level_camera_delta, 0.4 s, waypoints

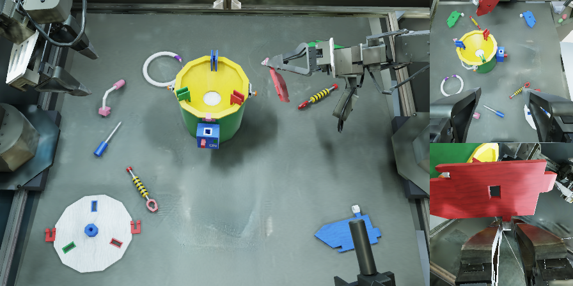R 101 605 458, -95 32 7, -31 -82 -48, 10. L -204 528 384, 64 77 -2, -3 0 -100, 62. Camera 836, -1 90 44, 100 1 0

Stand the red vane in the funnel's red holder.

R436459509461467520490 L500500500500500500501
